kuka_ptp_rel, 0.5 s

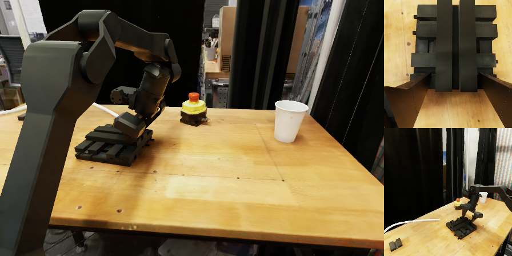R joints -3 127 113 -77 -24 -93, 428 50 48, 0 41 -91, 100 0 0, 77. Camera -53 -216 325, 88 20 -43, 22 -97 1

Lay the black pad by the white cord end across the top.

PTP_REL {A1 -0.13, A2 0.14, A3 3.84, A4 -3.55, A5 -0.23, A6 -0.11}
GRIP(85.7)
